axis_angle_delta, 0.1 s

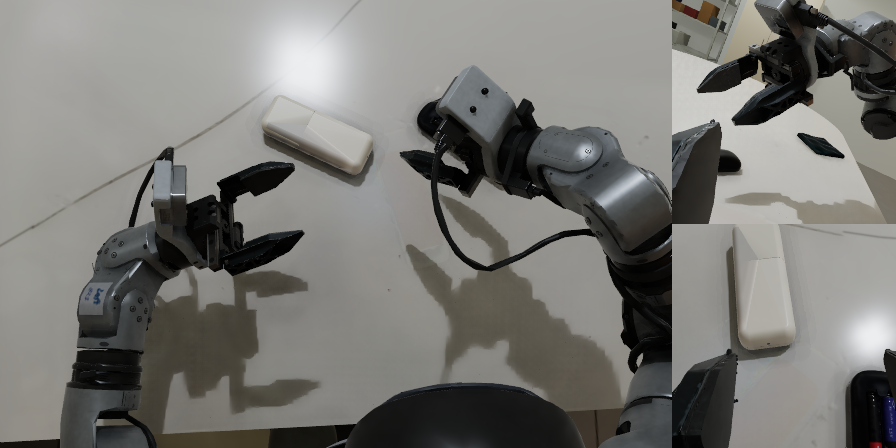R 343 -36 117, 46 64 -61, 81 -58 0, 62. L 264 106 153, 24 -92 30, -91 -10 41, 75. Camera 107 67 733, 22 -1 -97, -4 -100 0

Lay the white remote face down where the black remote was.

done
